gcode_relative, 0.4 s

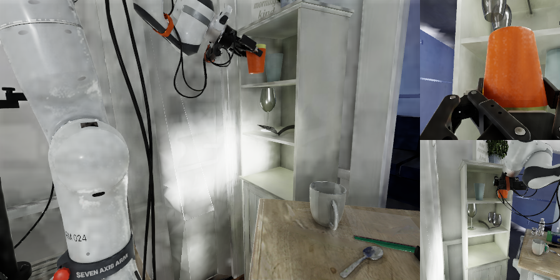R 636 196 534, 81 -31 -50, 36 93 0, 75. Camera -18 -439 388, 53 82 -20, 83 -55 -5

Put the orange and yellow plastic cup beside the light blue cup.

G91 G1 X48.2 Y-21.5 Z-2.8 A-0.2 B0.1 C-7.7 S33.8
